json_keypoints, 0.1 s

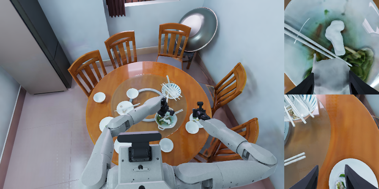R 574 -502 205, 78 -1 -62, -2 -100 -1, 39. L 584 -237 118, -12 -18 -97, -80 59 -1, 47. Camera -82 3 1459, 56 -3 -83, -6 -100 0
{"right": {"points": [479.9, -500.8, 279.3, 574.6, -472.8, 205.1, 573.2, -531.5, 204.5]}, "left": {"points": [598.5, -214.5, 235.5, 556.5, -216.7, 118.1, 610.6, -256.6, 118.8]}}

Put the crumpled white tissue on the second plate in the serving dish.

{"right": {"points": [479.8, -501.1, 279.3, 574.5, -472.1, 205.2, 573.3, -532.2, 204.5]}, "left": {"points": [595.9, -220.3, 219.4, 553.5, -222.1, 102.3, 607.4, -261.8, 102.5]}}
